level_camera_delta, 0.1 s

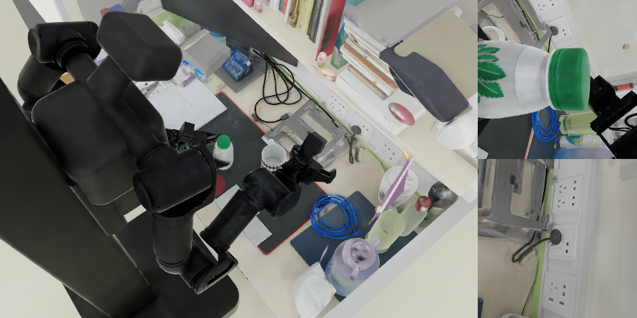R 232 1178 662, 57 57 60, 72 0 -69, 107. L -44 1192 693, 95 30 -7, -13 20 -97, 61. Camera 1341, -1 87 49, 100 1 0

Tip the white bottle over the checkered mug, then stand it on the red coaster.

L464526469481499498459
